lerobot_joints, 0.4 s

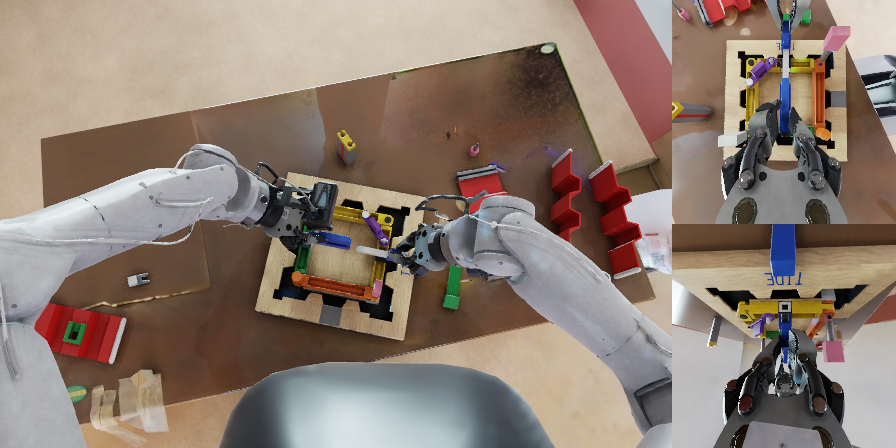R joints -33 -43 25 -100 149 32 -58, 400 -95 110, 8 49 -87, -99 17 0, 10. L joints -11 -61 41 -76 31 -41 14, 424 52 132, -11 -71 -70, -99 15 0, 10. Camera 190 16 1005, 28 1 -96, 4 -100 0
{"right_j1.pos": -33.2, "right_j2.pos": -42.7, "right_j3.pos": 25.0, "right_j4.pos": -100.2, "right_j5.pos": 149.4, "right_j6.pos": 31.7, "right_j7.pos": -57.9, "right_grip.pos": 8, "left_j1.pos": -11.5, "left_j2.pos": -61.0, "left_j3.pos": 41.5, "left_j4.pos": -76.2, "left_j5.pos": 31.5, "left_j6.pos": -40.9, "left_j7.pos": 13.9, "left_grip.pos": 8}

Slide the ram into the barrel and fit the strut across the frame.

{"right_j1.pos": -33.2, "right_j2.pos": -42.8, "right_j3.pos": 25.0, "right_j4.pos": -100.1, "right_j5.pos": 149.4, "right_j6.pos": 31.8, "right_j7.pos": -57.9, "right_grip.pos": 0, "left_j1.pos": -9.8, "left_j2.pos": -62.3, "left_j3.pos": 41.4, "left_j4.pos": -74.3, "left_j5.pos": 32.5, "left_j6.pos": -40.6, "left_j7.pos": 14.9, "left_grip.pos": 0}
